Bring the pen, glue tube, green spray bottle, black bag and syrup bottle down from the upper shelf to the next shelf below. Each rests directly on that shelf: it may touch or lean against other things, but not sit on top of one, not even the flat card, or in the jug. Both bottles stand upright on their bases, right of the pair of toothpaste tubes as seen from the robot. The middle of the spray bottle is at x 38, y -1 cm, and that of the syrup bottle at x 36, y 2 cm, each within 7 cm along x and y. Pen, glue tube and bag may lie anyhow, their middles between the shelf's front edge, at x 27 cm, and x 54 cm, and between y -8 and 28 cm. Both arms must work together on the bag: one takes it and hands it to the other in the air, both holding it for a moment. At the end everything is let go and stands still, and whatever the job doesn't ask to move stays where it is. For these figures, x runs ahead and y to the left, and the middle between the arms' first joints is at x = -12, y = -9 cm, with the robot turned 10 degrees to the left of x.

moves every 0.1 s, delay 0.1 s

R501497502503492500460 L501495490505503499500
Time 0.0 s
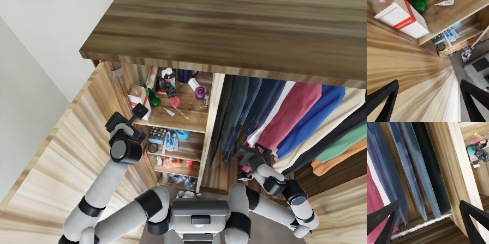C558 R560678340491537593405469503089e616727272 L449664348497582558577539449089e429655253

R504495504506485500460 L503490479511506499500
R507495506506482502473 L515484475516512499500e508522448
R506496505506481503493 L524481474518515499500e517523443
R504495505506481502500 L519485473518513499500
R503492504507482502500 L515487474518512499500
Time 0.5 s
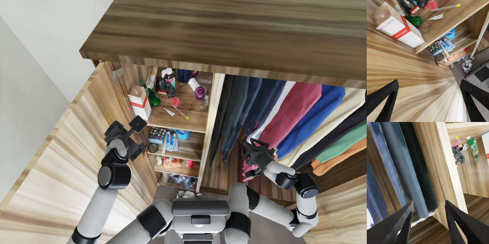C558 R561677343464529589409470473046e615731274 L452662339511570570572543446089e432665235

R499494504507481501500 L517487478518513499500
R496497505506481500500 L518488480518513499500
R493495505505481500500 L525488486516515500500
R492491505506481500500 L529486490515515501500e496525491
R489490505506481500500 L533485496512512504500e487511504
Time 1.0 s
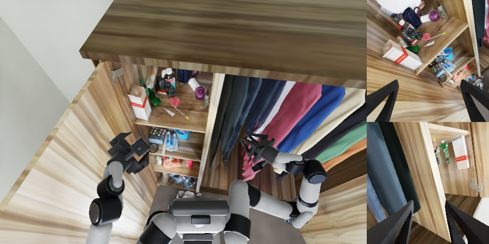C558 R558675345438522575422473444046e616732281 L460658330530550581563554444089e438679218

R486490505506480499500e499492527 L537487499508509506500
R481491505505480498500e498488529 L540488503504505506500
R477493506504480497500 L539492507501501504500
R470494505503480495500 L537498512497497504500
R465492502504480493500 L536502515493495503500e470459573
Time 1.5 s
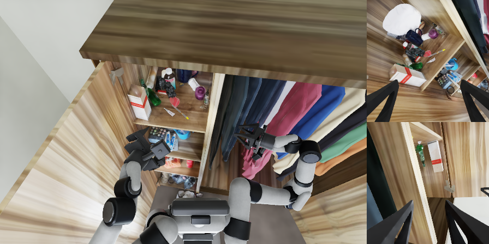C558 R551672350416519551446479419046e615727297 L476650331535541584553565446089e431677224

R462492499503483491500 L533500520491495502500e472457600
R462493497501486490500e496466520 L533495523492495501500
R464496496500489489500e499462511 L531498527492497501500
R464500496500491488500 L525504530490497500500
R464503495500492486500 L517503530492496498500
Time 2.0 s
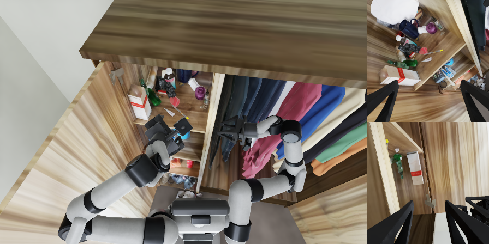C558 R533671351409533526468485407046e611714312 L488651342522554581560558445089e423659265

R464505494500493485500 L513501530495496497500
R466508495500495483500 L508505530495496495500e517490510
R468511498500497482500 L506508532494496494500e516492507
R472512501499500481500 L504506530496497494500
R475514502499502481500 L506505530497498493500
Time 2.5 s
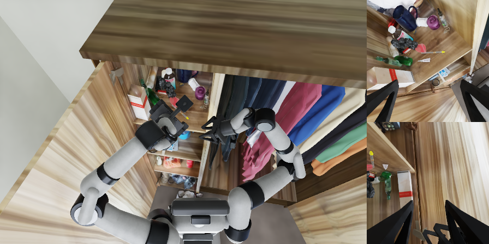C558 R514677350422561515474490404046e604692317 L490656361518564574571544445089e432653277

R482515503499505481500 L503511532496497493500
R486516503499506481500 L500513535495495493500e512496512
R491515507500510483500 L502513532496496493500e514495508
R492514509500513485500e477453472 L505507529498498493500
R489512514502516488500e474454470 L505506529499498492500
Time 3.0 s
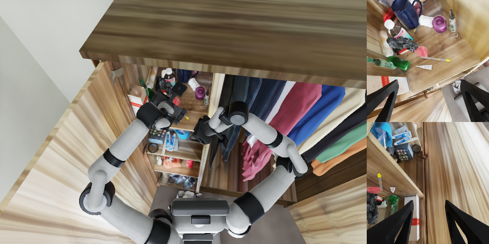C558 R507687353448583519460496409046e594670312 L489662377520568571580531448089e436652284

R487510517505517490500 L501513533497497492500
R481509521506517493500 L499519534496496493500e512499515
R479510524506517495500 L500517534497495493500e515497513
R479510528507516498500 L503511530498497494500
R479510528507514499500 L507506528500498493500
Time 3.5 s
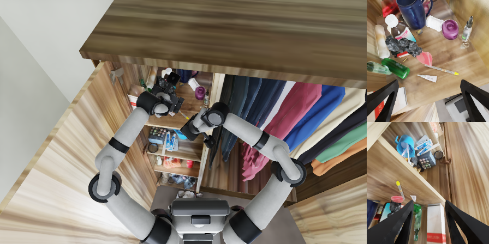C558 R501694365468587538433508426046e580655302 L486670393521569569587519454089e441652292

R480511528506513501500 L502514530499497494500
R480512529506514502500 L497519533497495494500e514503519
R481509529507513502500 L496518534497494495500e517502519
R482506530507511502500 L500515531498496495500
R483505529506510503500e488508519 L503507526500497496500
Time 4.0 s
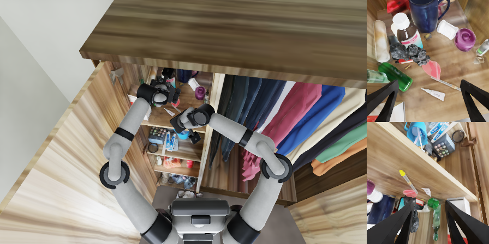C558 R492697380477580555417514445046e571652305 L483677409521569569592509463089e446654302

R487507526505509502500e491510520 L498507522499496497500
R490510519502506502500 L496505518500496498500
R491508516502505502500 L496503514500496499500e515499506
R492506514502505502500 L495503511500496500500e516497504
R494507512501504501500 L498501509500498500500
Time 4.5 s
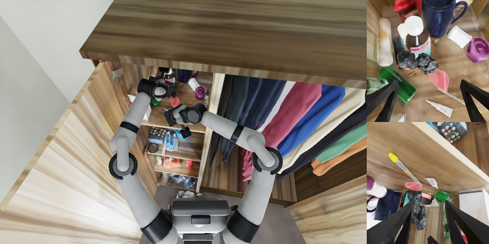C558 R487698390480575564411514456046e566655311 L479681418518570569595505470089e450656308

R496508510 L504497507501500499500
R497507509500503501500 L503499506500499500500
R497506508501503501500 L500501505
R497506506 L499502505500499500500
R499507505 L500501504e509498500
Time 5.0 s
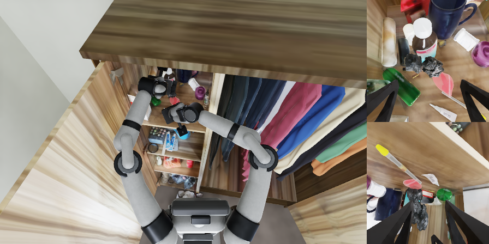C558 R484699394481573566409512461046e564656314 L477681421515570569596505474089e453656310

R499506506500502500500 L500500504500499500500e511498500
R498506507500503501500 L503498504
R499506505 L507495502
R500506502 L506497501
R501505501 L504497501
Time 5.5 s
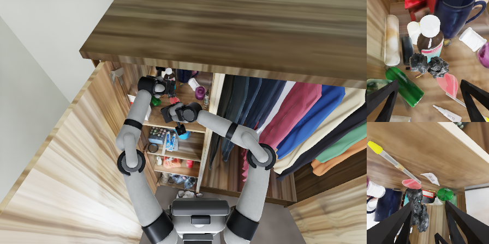C558 R483700396481572567408511462046e563657315 L475683422513571569597505476089e456656311

R501504501 L504497501
R501504501 L505497501
R501504501 L504498501
R500504501 L503499500
R500503501
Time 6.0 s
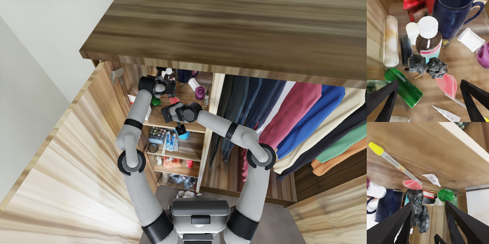C558 R483701396482572567408512463046e563657315 L476683422514571569597505476089e456656311

hold
hold
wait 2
R498508504498501499500 L500509510501500498500
R497514507497502499500 L501515518503501496500
R496515504497501499500 L501519516501501496500
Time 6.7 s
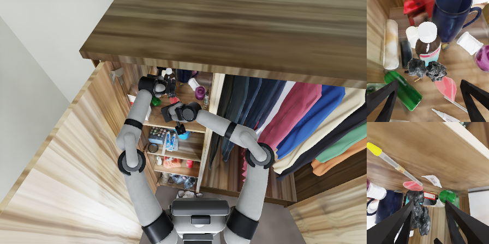C558 R483702398484573566407512464046e562658316 L476682425516569571597503475089e456656311

R496513502497500499500 L499519513500500497500
R497510502498501499500 L501514512501501498500
R498510502 L500512510501501498500
R497508500498500499500 L499511507
R498505501 L499509506
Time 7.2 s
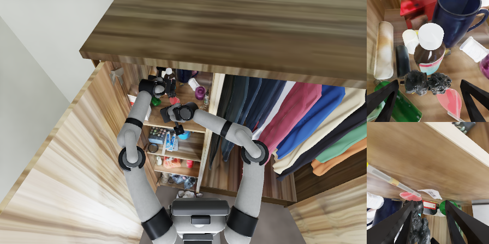C558 R482708400486575564407512466046e559660319 L476689431520566572597500474089e455660315

R499504501 L500507506
R499505500 L502506506
R499505500 L502507506
R499505501 L501507506
R498504502e501505506 L501507506500499500500
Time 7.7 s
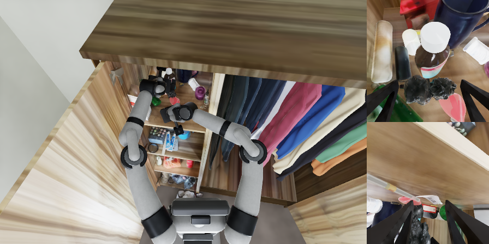C558 R482710401487576563407512466046e559661321 L476691433519566572597500474089e456661317

R499503501e501505505 L500505504
R499501500 L500503502
R498498499 L499501501
R498498499
R498498499 L500502501
R498498498 L499502501
R499498498 L499502500
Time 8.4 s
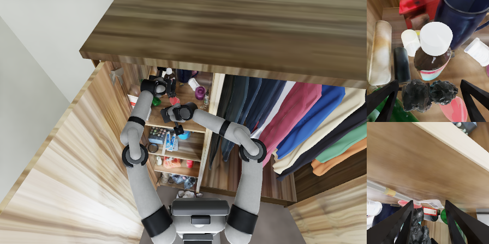C558 R482712402487576563407512467046e559662322 L477693435519566573597500475089e456662319

hold
hold
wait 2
R500500500499500500495 L500500500500500500495
R500500500499500500495 L500500500500500500495
R501500500500500500490 L500500500500500500490
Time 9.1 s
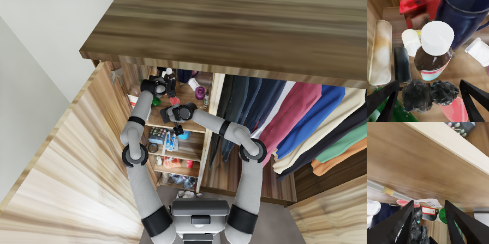C558 R481712401486576563407512466043e559662322 L476693435519566573597500475086e456662319

R502500501500501500490 L500500500500500500490
R501501501500501500490 L500500500500500500490
R500500501500500500490 L500500500500500500490
R500500500500500500490 L500500500500500500490
R500500500500500500490 L500500500500500500490
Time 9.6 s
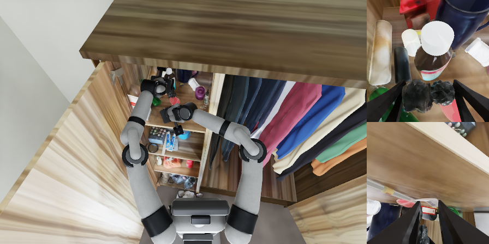C558 R481712401487576563407512466023e559662322 L476693435519566573597500475065e456662319

R500500501500500500490 L500500500500500500490
R500500500500500500491 L500500500500500500490
R500500501500500500493 L500500500500500500490
R500500500500500500495 L500500500500500500490
R500500500500500500495 L500500500500500500490
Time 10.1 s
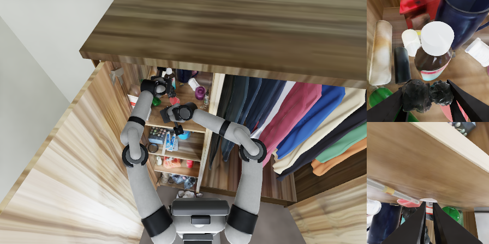C558 R481711401487576563407512466009e559662322 L476693435519566573597500475049e456662319

R500500500500500500495 L500500500500500500490
R500500500500500500505 L500500500500500500490
L500500500500500500490
L500500500500500500490
L500500500500500500495
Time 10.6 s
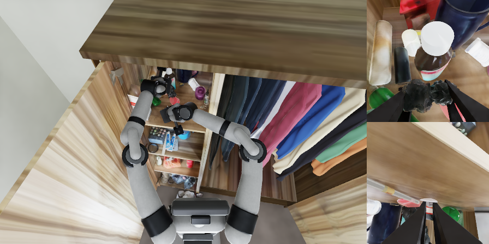C558 R482711401487576563407512466009e559662322 L476693435519566573597500475042e456662319

L500500500500500500495
L500500500500500500495
L500501500500500500505
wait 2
R500492498501500501500 L501492499501502500500
R500483496503501501500 L501483498503503501500
R500480486504501501500 L501478497503503500500
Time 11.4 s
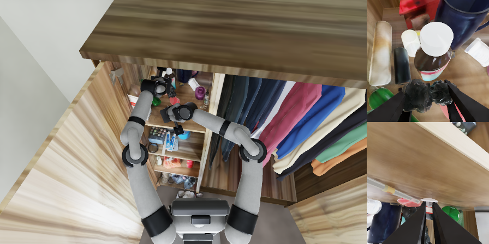C558 R482710401487576564407512466008e559662321 L477692435519566573597500474042e456662318

R498479476504500502500 L501475496504503500500
R497487467 L501479495503504500500
R499492466503501500500 L499482495503504501500
R499499465e516495489 L502485495502504501500
R498502464e516498492 L505487494502505501500
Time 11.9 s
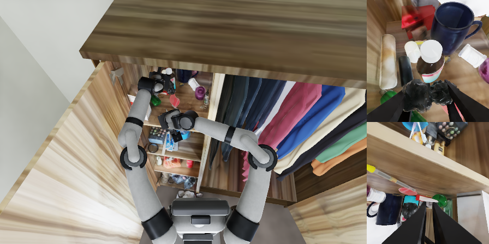C558 R480704390485572567406511467008e564656314 L476684433522562575595503470042e456660316

R499505466 L506489493502505501500
R501508466 L503490493502505502500
R500511466 L502491493502505502500
R500514467500501499500 L503493493501504501500
R503520472499503499500e506502499 L504494492501505502500
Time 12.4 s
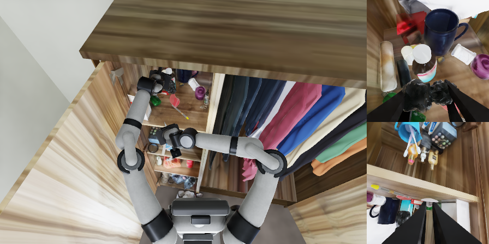C558 R479708370485572568406512467008e569654309 L479679430527560575592506462042e455657312

R504525476499503499500e506505504 L505495491501506502500
R506532485498503499500 L507495486501509503500
R508536493498504499500 L507495482501511504500
R508536499498505499500 L507496480500510504500
R506537499498503499500 L507497480500509503500
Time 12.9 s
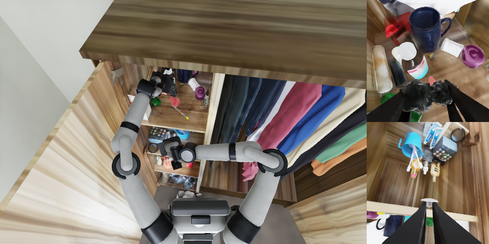C558 R482722363491574567404512474008e570656310 L482678424534562571585511449042e451655308

R506537502498503499500e499517519 L507499480499509503500e488498488
R507537502497503499500e500519521 L505500480499509503500e488499489
R507537503497504499500 L503500480498508502500
R507537505497504499500 L501504480497508502500
R506535508498504500500 L502503480497508502500
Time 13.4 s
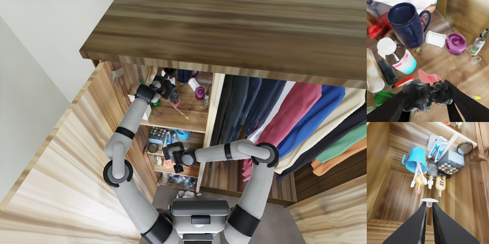C558 R486740365497576564403513480008e569663318 L486679415542565564576514436042e447654301

R508534510499504500500 L502502479498507502500
R507535508498504500500 L500502479498507502500
R505534509498504500500e499524518 L499502479498507501500
R505534510498504500500e500527518 L498502480498506501500
R509536508498505500500 L497503480497506501500
